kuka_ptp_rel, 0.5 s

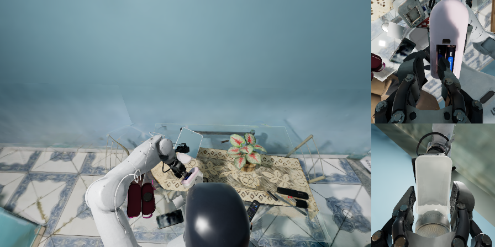R joints -66 -89 66 -70 -132 43 -69, 406 36 327, 11 61 79, -40 -70 59, 58. L joints -55 -68 53 -83 -75 -8 -67, 424 79 355, -14 -42 -89, -46 -77 44, 18. Camera -49 47 1281, 68 1 -74, -1 -100 -3

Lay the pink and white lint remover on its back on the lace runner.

R: PTP_REL {A1 -9.54, A2 2.06, A3 2.88, A4 -9.70, A5 2.68, A6 -4.34, A7 8.81}
R: GRIP(16.9)
L: PTP_REL {A1 4.78, A2 -0.84, A3 -0.74, A4 22.05, A5 -1.96, A6 -5.95, A7 -17.18}
L: GRIP(40.4)
